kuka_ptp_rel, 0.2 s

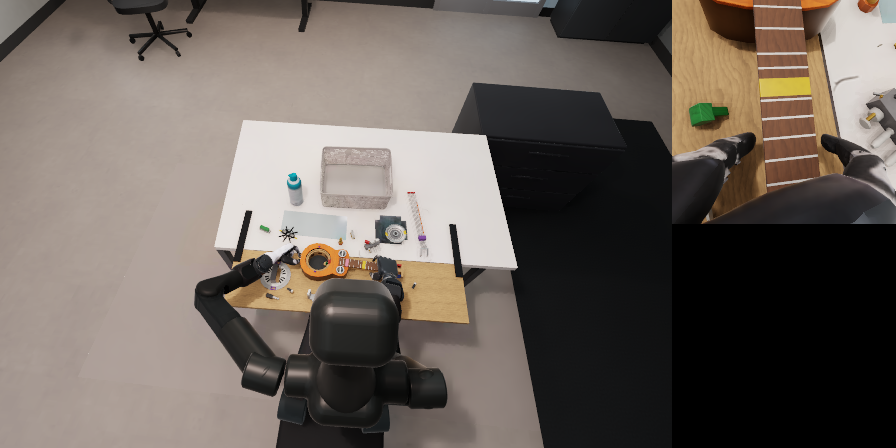R joints -22 7 -4 -13 -88 9 55, 463 -98 44, 21 49 -84, 98 -14 16, 47, tips -17 88 169, -16 155 178, -33 104 137, -39 104 115, -53 104 115. L joints -59 53 -90 13 -50 5 9, 482 206 35, -13 -91 -39, 98 -7 -16, 7, tips 42 114 145, 40 153 143, 50 116 106, 63 116 91, 86 113 82. Camera -88 29 1286, 52 3 -86, 8 -100 2

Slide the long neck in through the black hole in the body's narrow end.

R: PTP_REL {A1 -0.19, A2 -0.10, A3 -0.06, A4 -0.39, A5 -0.08, A6 0.04, A7 0.32}
R: GRIP(53.0)
L: PTP_REL {A1 0.02, A2 0.04, A3 0.07, A4 -0.03, A5 0.00, A6 0.00, A7 -0.05}
L: GRIP(5.2)
